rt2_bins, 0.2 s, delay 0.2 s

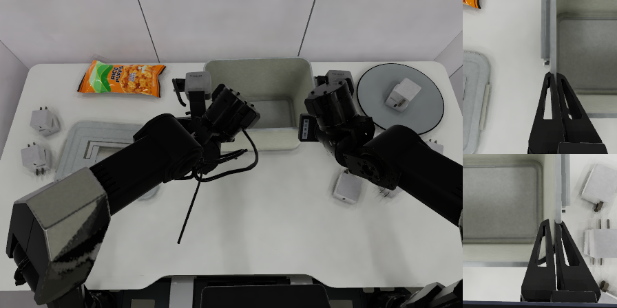R 382 -150 144, 71 3 -70, 3 -100 -1, 7. L 373 81 147, 70 3 -71, 7 -100 2, 5. Camera 77 27 673, 38 0 -92, 0 -100 0

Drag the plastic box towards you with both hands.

0 98 128 128 127 127 127 255 101 128 129 127 129 127 255
